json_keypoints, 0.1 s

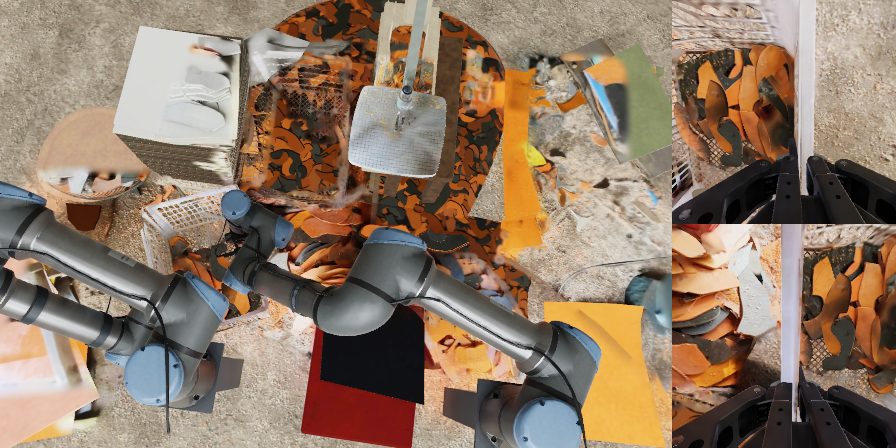R 399 348 -268, -9 3 -100, -41 91 6, 6. L 208 585 -266, 0 -2 -100, -41 91 -2, 6. Camera 61 32 1258, 27 4 -96, 13 -99 0
{"right": {"points": [409.3, 344.6, -149.0, 404.2, 336.6, -269.3, 393.8, 359.8, -267.7]}, "left": {"points": [207.9, 587.2, -146.2, 203.0, 596.8, -266.5, 213.5, 573.1, -266.0]}}

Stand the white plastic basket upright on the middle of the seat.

{"right": {"points": [410.7, 343.3, -143.0, 404.7, 337.6, -263.1, 396.5, 355.9, -261.9]}, "left": {"points": [208.0, 587.0, -139.2, 204.2, 594.4, -259.4, 212.3, 576.1, -259.1]}}
